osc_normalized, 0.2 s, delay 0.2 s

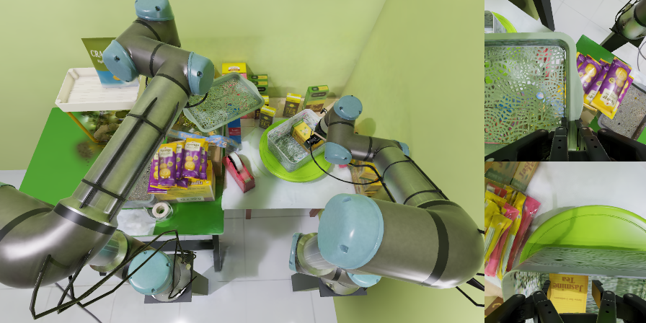R 477 -261 139, 25 6 -97, -56 83 -10, 61. L 473 213 382, 0 -1 -100, -54 84 0, 13. Camera -83 43 1013, 48 -1 -88, -3 -100 -1

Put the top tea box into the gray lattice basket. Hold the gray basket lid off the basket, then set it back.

[0.000, 0.000, 0.072, 0.001, 0.004, -0.001, -0.64, 0.000, 0.000, 0.000, 0.000, 0.000, 0.000, 1.00]
